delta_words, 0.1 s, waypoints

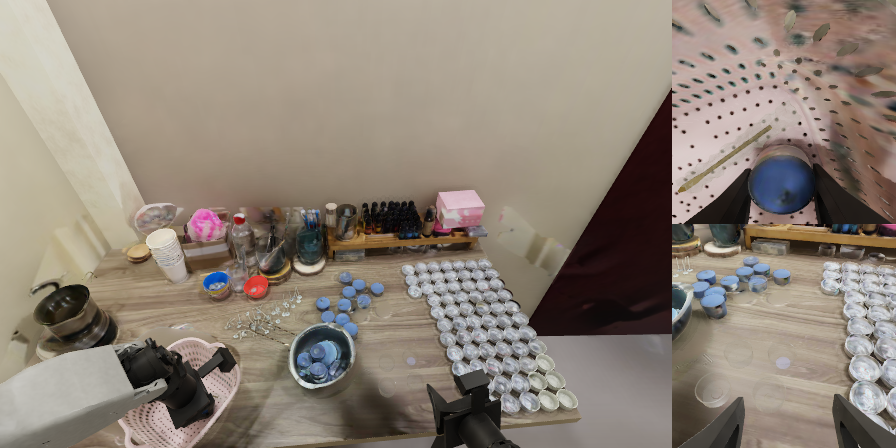R 192 644 283, -25 38 89, 96 -1 27, 54. L -287 721 280, 14 98 11, 64 0 -77, 38. Base. Camera 748, -1 64 76, 100 2 0

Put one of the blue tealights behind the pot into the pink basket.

R down 1 near 1 tipaway 0 open 1 L right 0 tipaway 1 open 9 B500500499
